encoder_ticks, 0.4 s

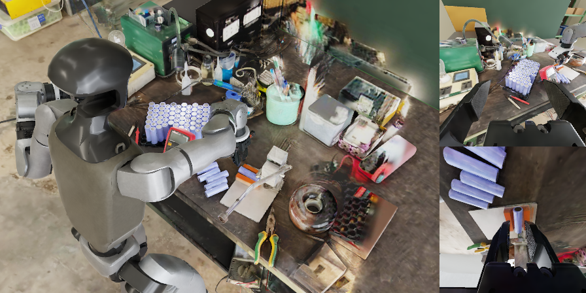R joints -89 -20 97 42 18 42 66, 333 -98 65, -1 -18 -98, 100 4 -1, 21. L joints 16 18 74 -38 -21 45 -82, 166 279 217, 90 -36 -25, -36 -93 3, 82. Camera -266 -571 1030, 47 44 -76, 68 -74 0
1033,1821,3149,2530,2252,2528,2796,21,2226,2251,2887,1618,1805,2559,1110,82

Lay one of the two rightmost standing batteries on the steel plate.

1030,1819,3145,2528,2255,2527,2797,20,2226,2251,2887,1618,1805,2559,1110,82
